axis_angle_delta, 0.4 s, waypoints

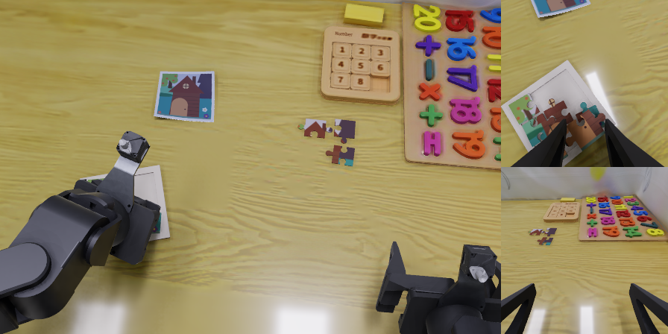R 387 -223 78, 93 1 -36, 0 -100 -3, 100. L 430 141 43, 53 -19 -83, -35 -94 -1, 40. Camera 108 -27 760, 49 4 -87, 8 -100 0

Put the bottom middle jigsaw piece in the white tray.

right position: 0.0 0.0 0.0; rotation: -0.23 -0.87 0.45 0.3; gripper: 10.0
left position: -0.5 1.8 -0.6; rotation: -0.09 -0.17 0.98 5.3; gripper: 3.6
